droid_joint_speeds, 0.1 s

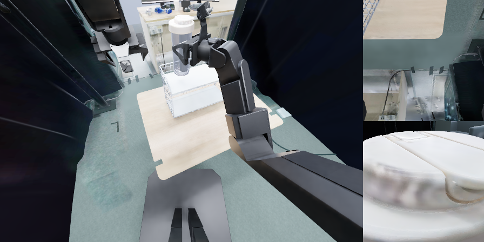R joints -36 2 17 -95 -34 21 50, 648 25 359, 63 77 -12, 77 -64 -1, 67. L joints 113 -35 -110 102 -13 -79 4, 596 218 336, 39 16 -91, -37 93 1, 99. Torso joints 100. Base. Camera 218 24 544, 50 0 -86, 0 -100 0

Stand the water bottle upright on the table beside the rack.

[0.24, 0.13, -0.06, -0.42, -0.29, 0.07, 0.18, 0.48, 0.00, 0.00, 0.00, 0.00, 0.00, 0.00, 0.00, 0.01, 0.000, 0.000, 0.000, 0.00]
